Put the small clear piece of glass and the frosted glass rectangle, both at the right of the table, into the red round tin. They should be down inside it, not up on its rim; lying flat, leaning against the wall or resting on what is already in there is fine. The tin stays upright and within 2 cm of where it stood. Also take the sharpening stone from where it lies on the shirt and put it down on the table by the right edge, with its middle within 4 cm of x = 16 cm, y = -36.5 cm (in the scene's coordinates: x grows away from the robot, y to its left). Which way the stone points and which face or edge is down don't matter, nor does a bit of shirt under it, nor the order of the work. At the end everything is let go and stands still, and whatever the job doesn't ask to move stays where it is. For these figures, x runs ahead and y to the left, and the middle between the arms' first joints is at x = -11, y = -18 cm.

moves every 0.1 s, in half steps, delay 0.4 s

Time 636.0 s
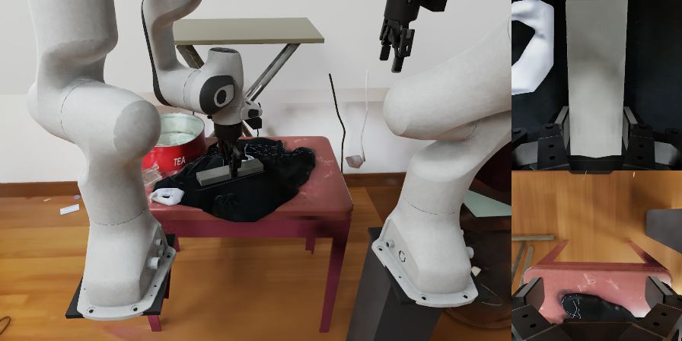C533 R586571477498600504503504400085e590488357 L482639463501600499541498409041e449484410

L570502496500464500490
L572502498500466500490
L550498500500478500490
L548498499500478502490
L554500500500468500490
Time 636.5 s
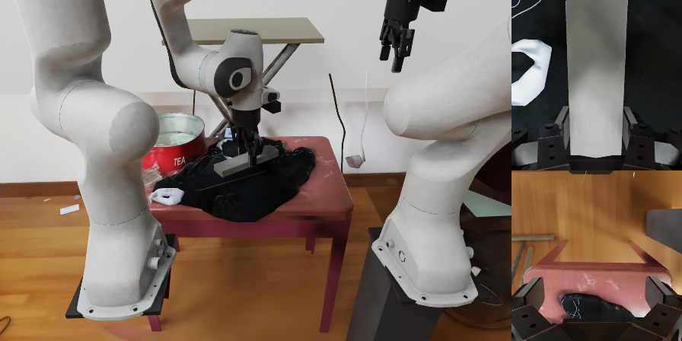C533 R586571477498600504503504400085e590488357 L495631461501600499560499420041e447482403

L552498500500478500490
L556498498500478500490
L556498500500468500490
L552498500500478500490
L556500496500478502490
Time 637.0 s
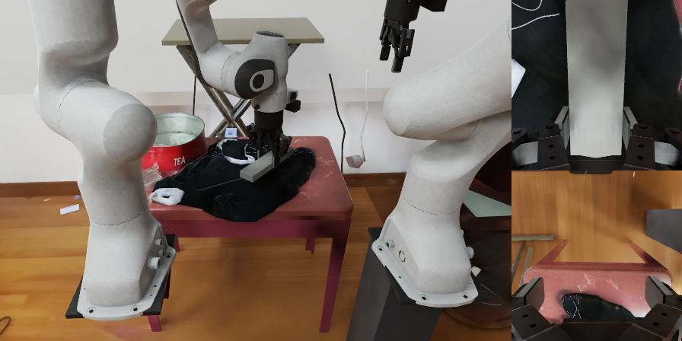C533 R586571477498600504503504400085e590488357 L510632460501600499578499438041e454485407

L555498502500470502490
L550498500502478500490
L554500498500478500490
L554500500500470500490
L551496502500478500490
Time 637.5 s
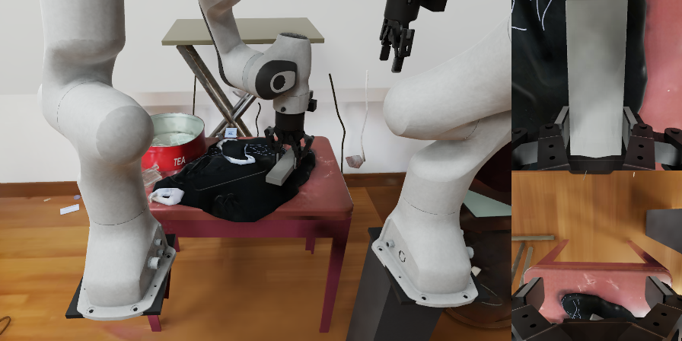C533 R586571477498600504503504400085e590488357 L523632459501600499591499458041e460487410

L556498498500476502490
L554498500500468502490
L548498501502478500490
L544508497500484500490
L530516501500482500490
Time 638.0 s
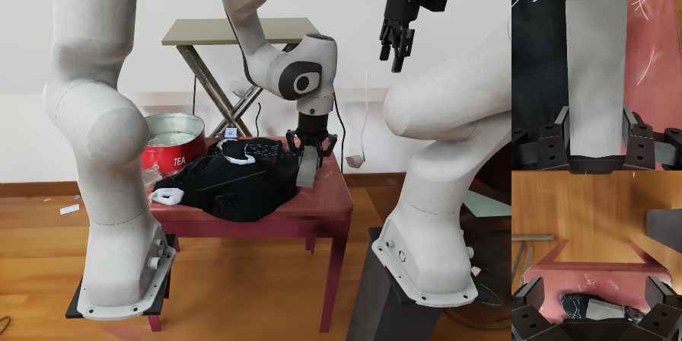C533 R586571477498600504503504400085e590488357 L538633458501600500598499479041e467491412

L535516506500484500490
L526516501500492500490
L512516501
L504516504
L508514503
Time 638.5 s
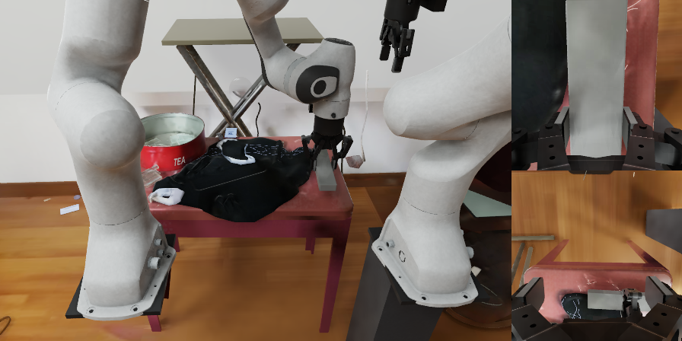C533 R586571477498600504503504400085e590488357 L548636457501600500600499499041e473495414

L510510501
L510508501
L508508503
L506508503
L506504503
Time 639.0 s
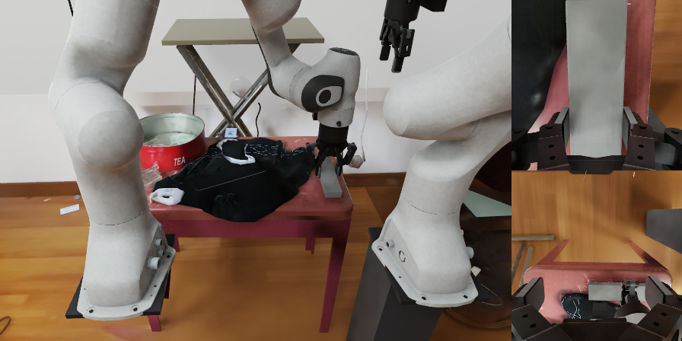C533 R586571477498600504503504400085e590488357 L551641457500600499600500501041e478499416

L504502502
L504502502
L504502502
L504502502
L504502502
L504502502
L504502502
L504502502
L504502502502500500522
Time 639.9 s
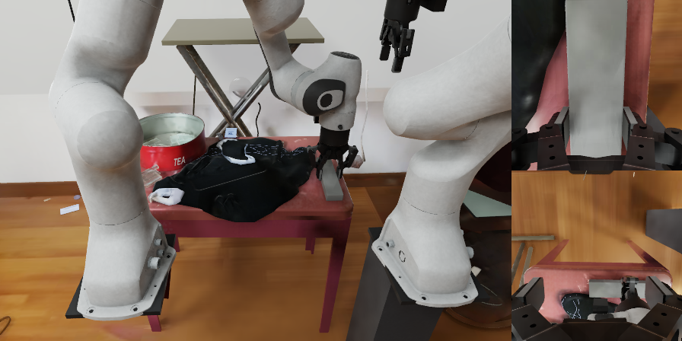C533 R586571477498600504503504400085e590488357 L552643457500600500600500501041e479500416

L504502502502500500522
L504500502502500500522
L498498502500500500515
L496476502500500500506
L498460498
L498430496
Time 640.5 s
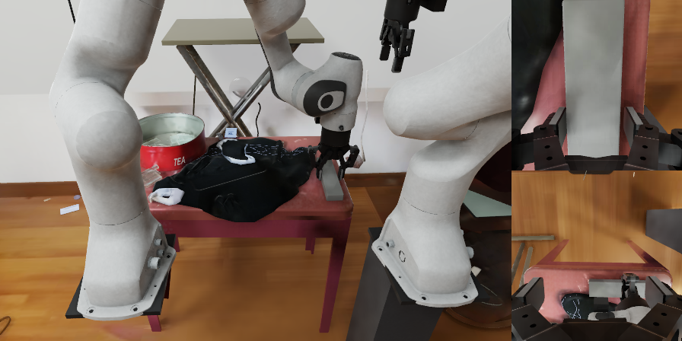C533 R586571477498600504503504400085e590488357 L552643457501600500600499501053e479500416

L497418494
L498424496
L498438496
L498474496
L500492498
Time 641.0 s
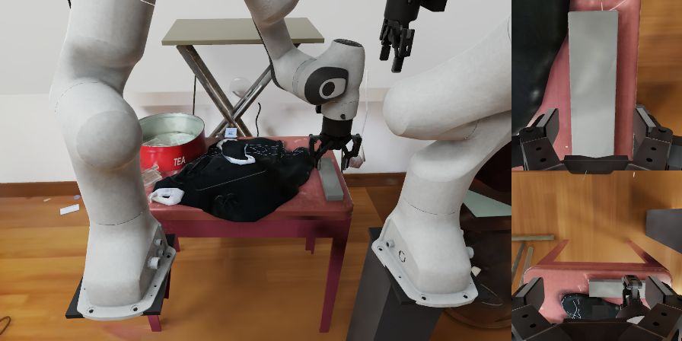C533 R586571477498600504503504400085e590488357 L553633458501600501600499501063e476496413

L500504498
hold
hold
hold
hold
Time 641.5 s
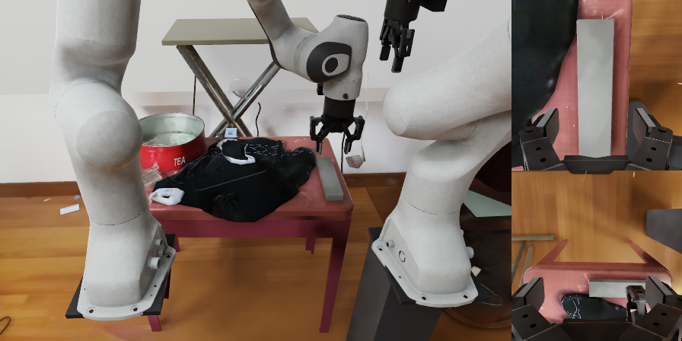C533 R586571477498600504503504400085e590488357 L552623458501600501600499501063e470492410

hold
hold
hold
hold
hold
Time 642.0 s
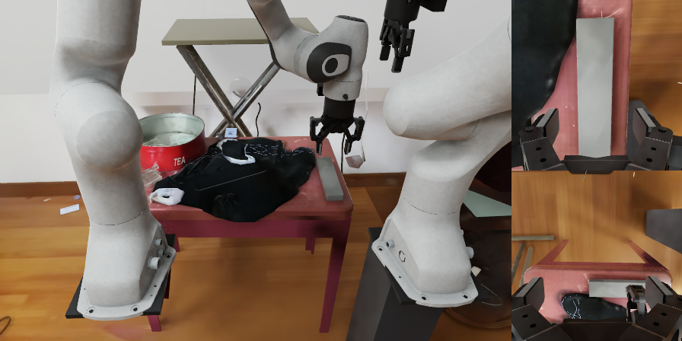C533 R586571477498600504503504400085e590488357 L552623458501600501600499501063e470492410

hold
hold
hold
hold
hold
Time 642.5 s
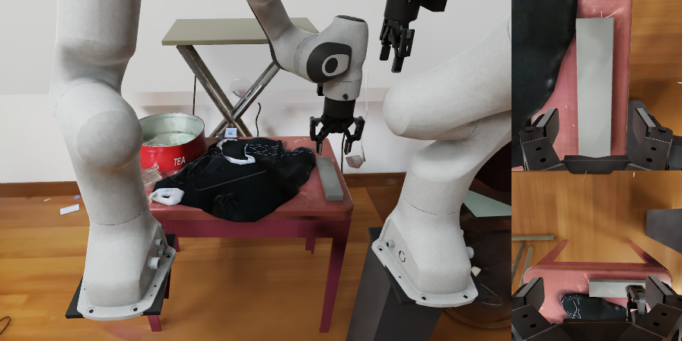C533 R586571477498600504503504400085e590488357 L552623457501600501600499501063e470492410

hold
hold
hold
hold
hold
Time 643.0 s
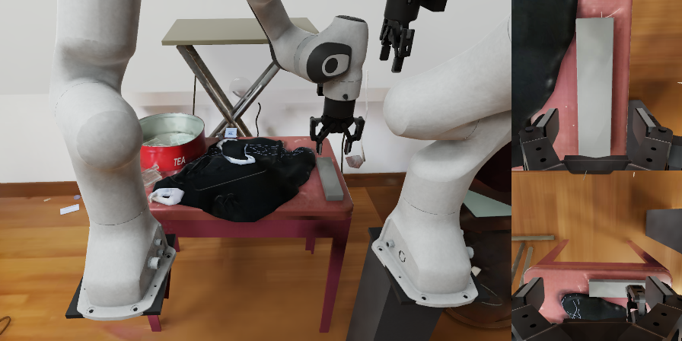C533 R586571477498600504503504400085e590488357 L552623457501600500600499501063e470492410

done
